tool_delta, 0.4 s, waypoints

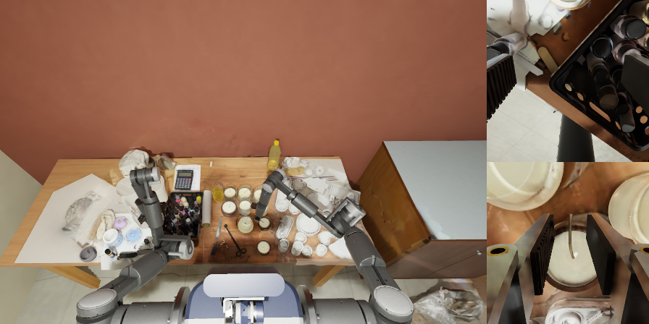R 79 1209 571, -8 100 4, 45 0 90, 25. L -418 1105 511, 0 100 -7, 75 5 66, 74. Camera 1277, 0 79 62, 100 0 0

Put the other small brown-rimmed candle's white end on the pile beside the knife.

R499500503500500500499 L502500499500500500500
